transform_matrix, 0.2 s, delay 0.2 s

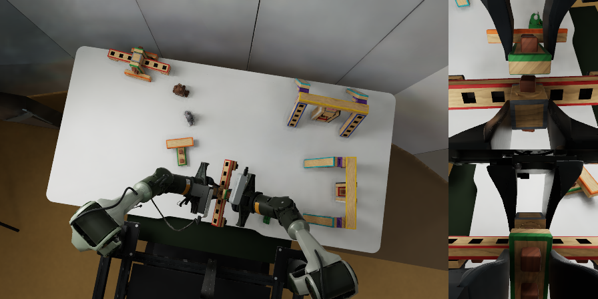R 195 -43 134, 6 70 -71, 100 -4 4, 31. L 199 2 104, 1 -71 -71, -100 3 -4, 31. Camera 210 -23 1295, 11 2 -99, 18 -98 0
right matrix: 0.007 0.998 0.057 0.195 0.715 -0.045 0.698 -0.043 0.700 0.036 -0.714 0.134; gripper: 0.031
left matrix: -0.044 -0.999 0.008 0.199 -0.707 0.026 -0.706 0.002 0.706 -0.037 -0.708 0.104; gripper: 0.031

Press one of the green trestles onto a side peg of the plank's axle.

right matrix: -0.006 0.999 0.041 0.196 0.708 -0.025 0.706 -0.040 0.706 0.033 -0.707 0.135; gripper: 0.000
left matrix: -0.046 -0.999 0.008 0.199 -0.708 0.026 -0.706 0.002 0.705 -0.038 -0.708 0.104; gripper: 0.000
